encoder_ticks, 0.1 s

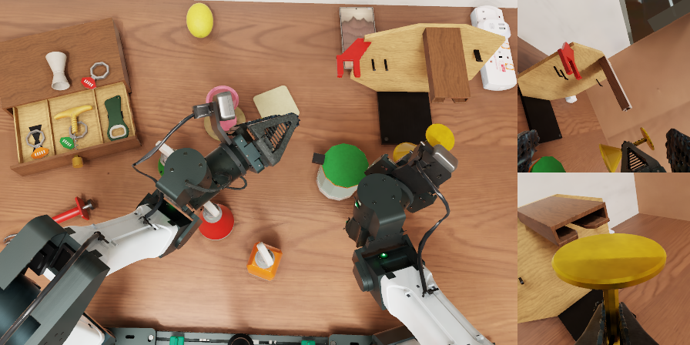R joints 19 69 20 34 54 21, 327 -291 192, 79 -59 -15, -61 -78 -15, 8. L joints -37 98 37 65 13 -63, 356 -57 222, 65 -76 6, -40 -27 88, 85. Camera 47 -26 869, 32 1 -95, 3 -100 0
2262,2828,2271,2437,2660,2288,8,1626,3165,2471,2786,2202,1331,85

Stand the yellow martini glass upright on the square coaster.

2293,2700,2284,2236,2566,2475,0,1619,3169,2471,2787,2193,1327,85
